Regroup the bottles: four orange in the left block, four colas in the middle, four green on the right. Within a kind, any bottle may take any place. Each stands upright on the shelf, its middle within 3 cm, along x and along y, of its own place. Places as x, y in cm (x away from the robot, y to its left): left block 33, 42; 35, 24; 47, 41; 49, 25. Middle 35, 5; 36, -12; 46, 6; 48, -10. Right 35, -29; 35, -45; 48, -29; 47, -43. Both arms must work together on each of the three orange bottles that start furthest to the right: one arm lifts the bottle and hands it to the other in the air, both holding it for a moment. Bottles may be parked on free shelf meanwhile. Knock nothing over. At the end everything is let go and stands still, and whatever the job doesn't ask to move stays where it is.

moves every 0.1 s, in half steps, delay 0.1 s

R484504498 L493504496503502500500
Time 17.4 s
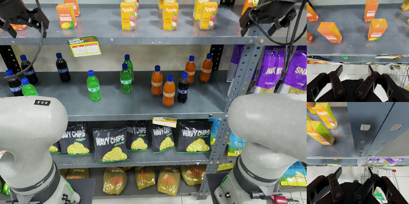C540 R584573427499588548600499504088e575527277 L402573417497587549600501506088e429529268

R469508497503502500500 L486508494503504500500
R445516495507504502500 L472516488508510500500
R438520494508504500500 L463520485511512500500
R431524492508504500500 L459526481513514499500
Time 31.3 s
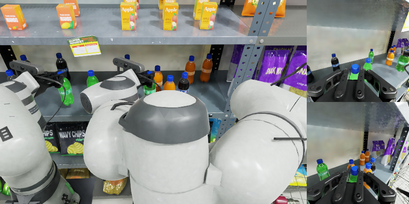C540 R498626450557519580582499442027e505567296 L405624446539517590592500460026e350589289

R547486448 L565496492500520500490
R556486454503502500490 L564496488500520500490
R558486460 L565496489501520501490
R564488474 L565496489503520500490
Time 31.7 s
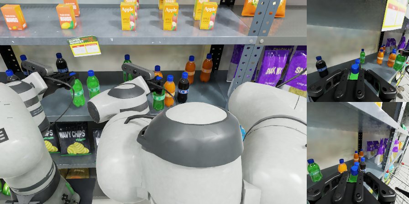C540 R508625439559518579580499440027e512564286 L418625444551518584585500448026e348587294

R567488482 L564498488500520500490
R571490495e526502472 L564500488500520500490
R569492502e519506479 L564500491500518500490
R566492514503496500490 L564500494501516499490
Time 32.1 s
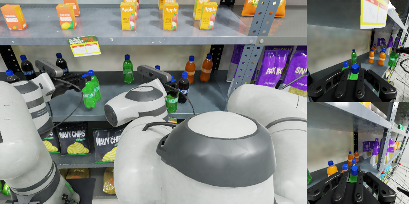C540 R524625435560518578579499439027e518563280 L434625441564517575576500435026e345585301

R566494519 L565504495501516499490
R566498525501494501490 L561504499503514500490
R566500531 L561504502501514501490
R562502532 L556504506500512500490
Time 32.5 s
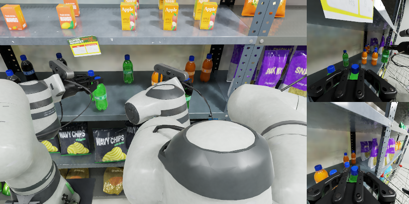C540 R536624437559518579580500440027e518565279 L445626440572517568569500427026e342586309

R558504533501496499490 L552504511500510500490
R546506530501494499490 L544500516501508499490
R546506527501494499490 L541498513501510499490
R539508523 L537498515501508499490
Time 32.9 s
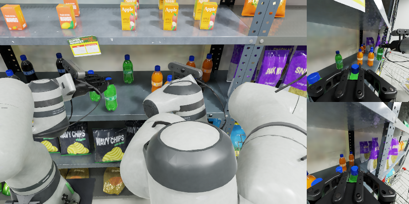C540 R549626444556518581582499443027e511571285 L457628441577518561562500421026e340589324

R535508522500496500490 L532496516501508499490
R531508520 L531496515501506499490
R531508517500496500490 L527496516501506499490
R525510514 L522496514501506499490e502498537
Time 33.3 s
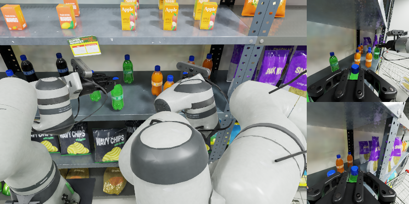C540 R556627449555518582583499444027e506577291 L464629443581518556557500418026e340590333

R521512513503496500490 L521498513e502498534
R513508507 L513500507
R510510504 L510504504500502500490
R508510503 L506500503
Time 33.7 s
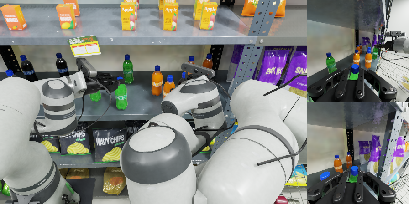C540 R560629451553517583584500446027e504583295 L468631445582518554555500417026e341591339

R508510503 L506500503
R507510504 L504504504
R503514500 L503506503501502499490
R501512499 L503504503
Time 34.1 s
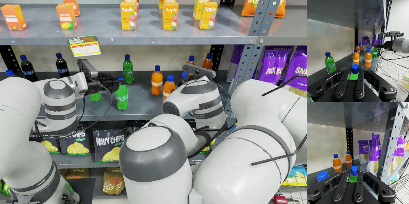C540 R561631452554517583584500446027e503585296 L468632446582518554555500416026e341591340

R503512500 L501504501
R503512500 L501506501
R500512500 L500506500
R500504500 L500506500
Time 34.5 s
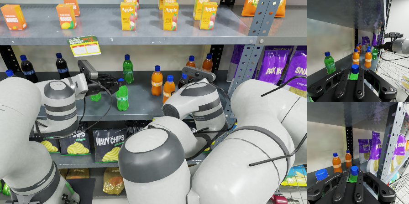C540 R561633452554517583584500446027e503586296 L469633446583517553554500416026e341593340

R500504497 L500506500
R500504497 L500506500
R501504499 L500506500
R501504499 L500506500
R500504497 L499506501
R499504499 L499506501
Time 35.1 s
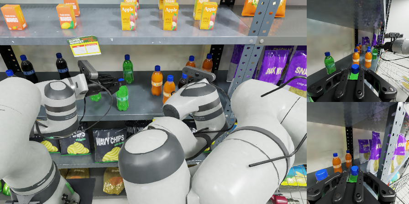C540 R561633452554517583584500446027e503587296 L469633446583517554554500416026e341593340

R499504499 L500506500
R499504499 L500506500
L500506500
L500506500
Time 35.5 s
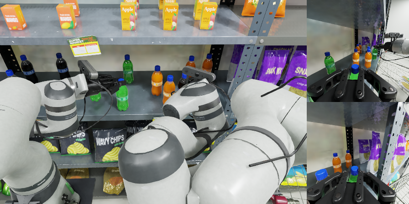C540 R561633452553517583584500446027e503587296 L469633446583517553554500416026e341593340

L500506500
R500504500497498500524 L500506500500500500523
R500504500497498500524 L500506500500500500523
R500504500499500501524 L500506500500500500523
R503500500500502500516 L500498500500500500516
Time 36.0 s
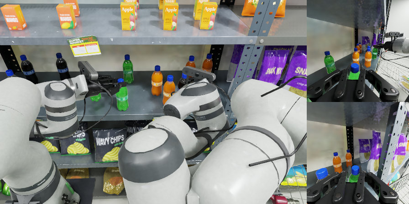C540 R561634452553518583584500447039e503586297 L469634446583517553554500416038e341594340

R501492501501500499507 L500494503500500500507
R499494501 L500496500
R497496494 L489498491
R493496487 L478500486
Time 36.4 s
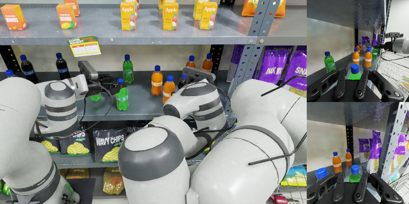C540 R561634452553518583584500446050e502586297 L469634446583517553554500416050e341594340

R488498479 L462500475
R486500474 L454500470
R485500470 L445498467
R485500470 L438496468499498501500
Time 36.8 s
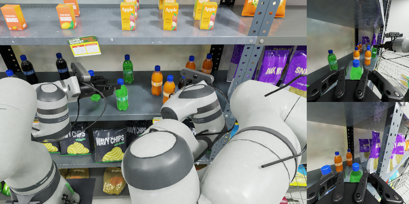C540 R558634448553518583585500447050e506583291 L461634442583517554554500416050e340590328

R479498467 L432494479497494503500
R476498464 L432490491497490506500
R469496466 L435488508497488506500
R466494468499502501500 L435492513496488504500
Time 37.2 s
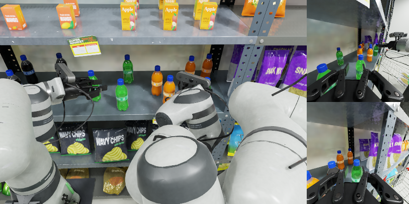C540 R553634442552517583585500447050e511577284 L447633439579520558559500419050e341584312

R464492477e523450483 L436494520497486503500
R462494484496504501500 L433494523497486503500
R459494490 L437496528499486501500
R456494492496502501500 L439496532499486501500e503504492
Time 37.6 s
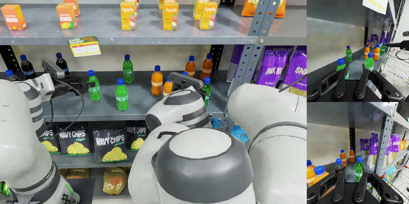C540 R546632437553519582584500446050e516568280 L433631443572523565567500426050e343580306

R455492494 L440498536499484499500
R459494495499502501500 L442498540501484499500
R459496498 L443500542501486499500
R460498500 L444500543501486499500
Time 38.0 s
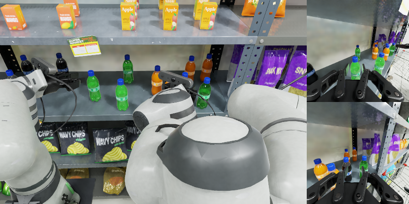C540 R537631436553521582584500446050e518564280 L421631451564524573575500434050e343582305

R466500502 L444500546501486499500
R467502504 L444502546501486499500
R469502505 L446502547501486499500
R472502505 L446500547501486499500
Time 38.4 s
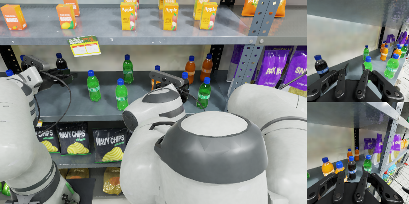C540 R530631437553521582584500446050e517563281 L411632458558523578580500440050e343584307

R474502505e491512506 L449500547503486497500
R476504507501502499500e491514506 L447502549503486497500
R476502507 L449504547503486497500
R479504507 L451502547501486499500
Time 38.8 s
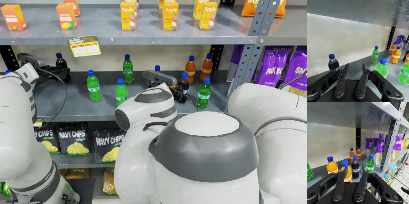C540 R524632438554520582584500445050e515564282 L398632469549521585587500450050e342588313

R482502507 L456500543501488499500
R483502508 L460500539503490500500
R483502508 L464502532503490500500
R484502507501502499500 L467502529501490499500
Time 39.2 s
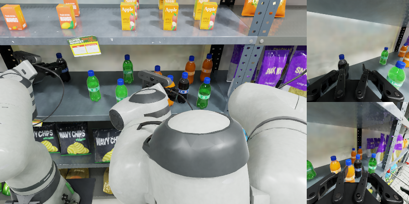C540 R520632439554520582583500445050e514565284 L389633477542520589590500457050e341591318

R486502505 L473502527501492499500
R486502505 L473500527501494499500
R487502507501500499500 L476502524501494499500
R489500506e494516503 L479502521501494499500
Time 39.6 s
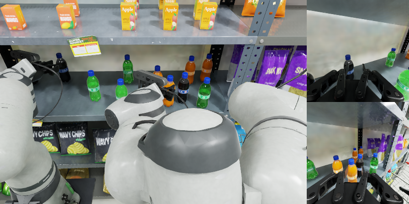C540 R517633440555520581583500444050e512566285 L383633482538519591592500462050e341594321

R489502506 L480500520501494499500
R490502504 L481500518501494499500
R494502503 L489500511
R496500504501500499500 L491500508
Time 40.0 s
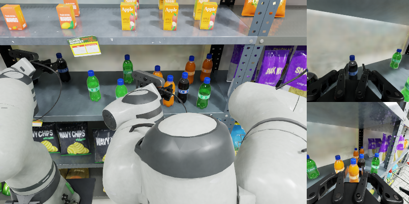C540 R515633441554519582583500445050e512568286 L380633485535518592594500465050e341595324

R493500504 L489500508500496500500
R494500503 L489500508
R494502503 L493500510
R493502504 L491500511501498499500
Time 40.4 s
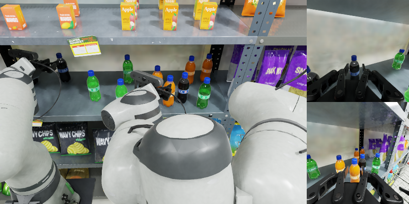C540 R513633441554518582583499445050e511569286 L378633487533518593594500466050e341596325

R494502503 L489500508
R497500503 L494502506
R497500503 L496500504501498501500
L496500504
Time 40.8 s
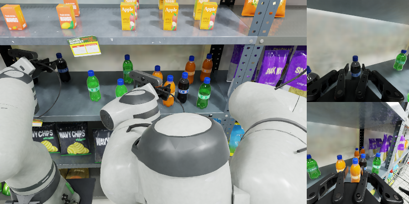C540 R513633442554518582583500445050e511569286 L377633488532517593595499467050e341597326

hold
hold
hold
hold
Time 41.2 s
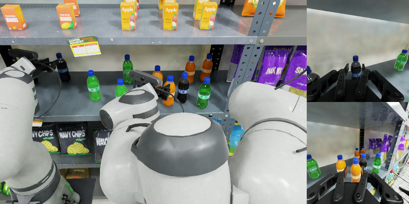C540 R512633442554518582583499445050e510569287 L377633488532517593595500468050e341597326

hold
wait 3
R508500511501500499500 L503500511
R514500523 L505500526
R519502531 L511502537
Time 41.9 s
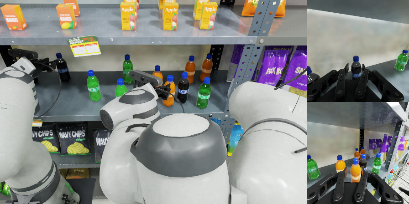C540 R513633443555517582583499444050e510570287 L377633489532517593595500468050e341597327

R518502533 L511502540
R517500526 L510502533
R514498523 L505500528
R514498520 L505500526
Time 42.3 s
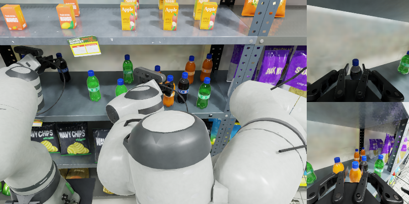C540 R517634449555517582583499444050e506572291 L379633496532517593595500468050e341598335

R511498520 L507500524
R507498513 L505502514
R504498510 L503502511
R506498509 L501500510
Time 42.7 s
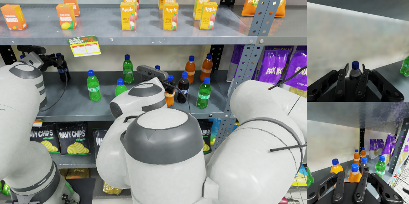C540 R519634452555517582583499444050e505573294 L380633500531517593595500468050e342598339

R507500510 L503500511
R507500513 L505500514e501488521
R506500511 L505502514e501488521
R506498511 L504504516
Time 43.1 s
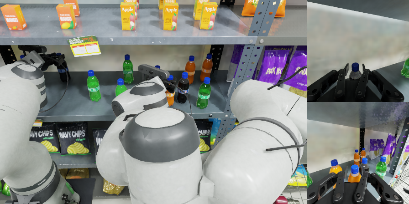C540 R520634454555517582583499444050e504574295 L381633502532516593595500468050e342598341

R504498507 L501502510
R501498504 L503498503
hold
hold
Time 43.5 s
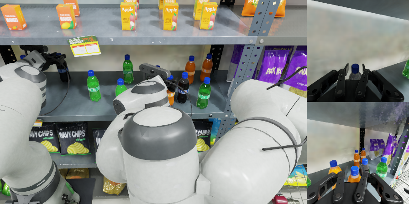C540 R521634455555517582583499444050e503574296 L381633504531516593595500468050e342597343

hold
R500498500501500501460 L501502499497500500460
R500498500501500501460 L500500500497500500460
R500500500500500500460 L500500500500500500460
R500500500500500500463 L501500501500500500463
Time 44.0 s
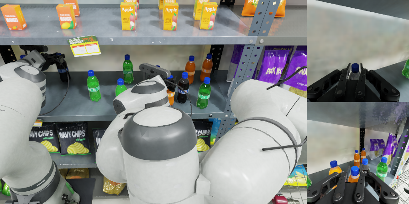C540 R521633455555517582583500444033e503574296 L381633504531518593595500468032e342596344

R499500499500500500472 L500502500500500500472
R500500500500500500474 L500502500500500500472
R500500500500500500474 L500502500500500500472
R501500499500500500474
R501492499 L500488500
R500486500 L501476501
R499480499 L506470500500502500490
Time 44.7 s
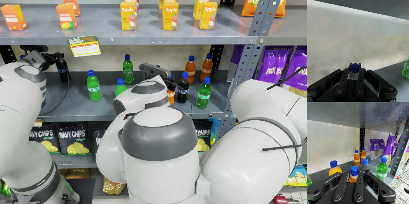C540 R521633455555517582583500444026e503574296 L381633504531517593595500468027e342595344

R499480499 L507470499500504500490
R496478496 L527474493499514499490
R494476494500498500490 L543472489500522497490
R483476488500494500490 L557468487501528499490
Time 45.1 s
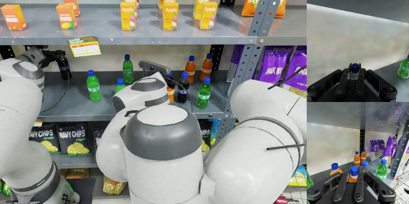C540 R520630455554517582583500445026e504573295 L384630504535518592593500464027e341592344

R478476486500490500490 L562476487503528500490
R475480483501488499490 L569484488501526499490
R478482486501490499490 L568486490501524499490
R479488487500490500490e514492480 L567488488503522500490e503518503
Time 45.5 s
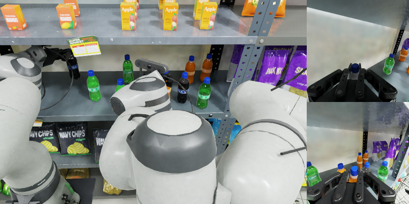C540 R515626452548517586587500451026e507571290 L399626501555519581583499444027e341593342

R476488490500488500490 L565488489503520500490e504516507
R480492488500488500490 L561492491501516499490
R482492487500490500490 L559492492501516499490
R483494488501490499490 L554492492501516499490
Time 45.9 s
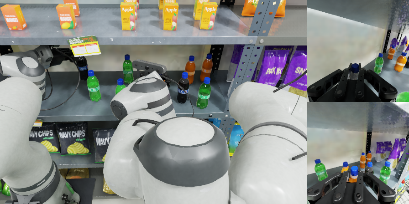C540 R511625449541518589591500458026e510571286 L413626498566519573574499433027e342596344

R482492493501490499490 L550492494501514499490
R486494494501492499490 L540498498501512499490e503490517
R486496491500492500490 L538498499503512500490e503486520
R486496491501492501490 L533500499503512500490
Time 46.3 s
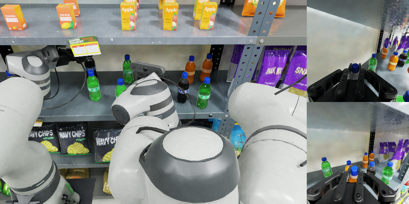C540 R507624448536517592593499464026e512572284 L422627497572518566568499426027e343596346

R487496493501492501490 L527500499501510499490
R489494494501492499490 L523504500501508499490
R487496496501494499490 L523506500501508499490e503490517
R494496497 L514500500e500478514
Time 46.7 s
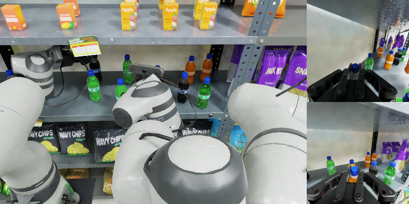C540 R504624446531518594595500469026e514573282 L428629496577518561562499421027e343596349

R496496499500496500490 L507502502
R494498497 L503502500500502500490
R496496499500496500490 L506504500
R494494497 L504504501
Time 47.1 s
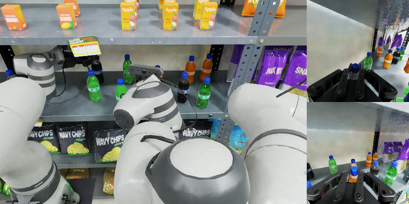C540 R503625445528518594596500472026e515573281 L431631496579518558559499420027e343594352

R493496496501496499490 L501502501e500486508
R494496497 L501504501e498482507
R494496497503496500490 L501504501
R494498497501496501490 L501504501
